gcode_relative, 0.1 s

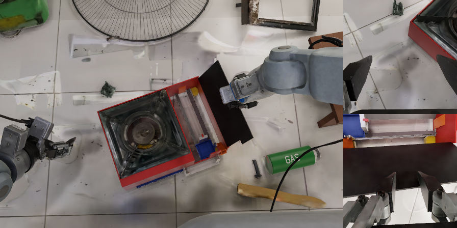R 456 -115 186, 13 24 -96, 93 31 20, 30. L 353 355 226, 53 -24 -82, -42 -91 -1, 81. Camera 105 62 1183, 30 -1 -96, -2 -100 0

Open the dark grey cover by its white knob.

T1 G91 G1 X2.6 Y-8.3 Z-7.4 A0.0 B0.0 C0.0 S30.0
T2 G91 G1 X0.0 Y0.0 Z0.0 A0.0 B0.0 C0.0 S80.1
